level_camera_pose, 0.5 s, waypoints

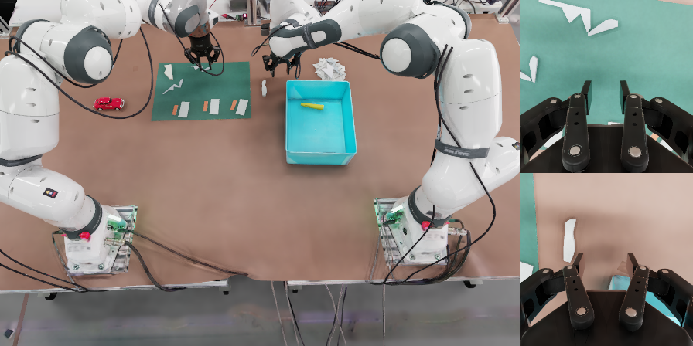R 65 944 892, 1 100 2, 98 -1 20, 56. L -237 946 932, -2 100 -1, 99 2 14, 33. Camera 1028, -2 90 43, 100 2 0
R516736473501600502598499520056 L441736483498600499599502514033

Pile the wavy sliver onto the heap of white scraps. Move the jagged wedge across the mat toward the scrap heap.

R500741471500600500600500502056 L405737487500600500598500518033
